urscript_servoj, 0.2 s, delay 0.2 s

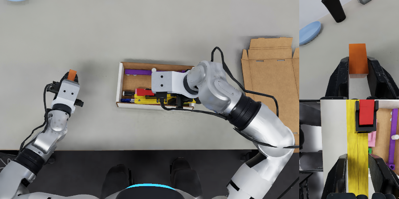R joints -102 -53 75 1 50 51 69, 287 -38 196, -1 41 -91, 100 3 0, 26. L joints -18 78 -37 -13 -58 8 21, 369 240 105, 95 -5 -31, -17 -91 -37, 19. Camera 60 6 938, 28 1 -96, 3 -100 0
servoj([-1.7865, -0.9310, 1.3058, 0.0165, 0.8733, 0.8899, 1.1973]) # right
rq_move(176) # right
servoj([-0.3137, 1.3546, -0.6457, -0.2248, -1.0116, 0.1469, 0.3671]) # left
rq_move(197) # left

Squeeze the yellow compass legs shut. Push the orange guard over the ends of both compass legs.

servoj([-1.8004, -0.9292, 1.3081, 0.0420, 0.8575, 0.8820, 1.2163]) # right
rq_move(255) # right
servoj([-0.2097, 1.4236, -0.6757, -0.2716, -0.7260, -0.0645, 0.3763]) # left
rq_move(255) # left
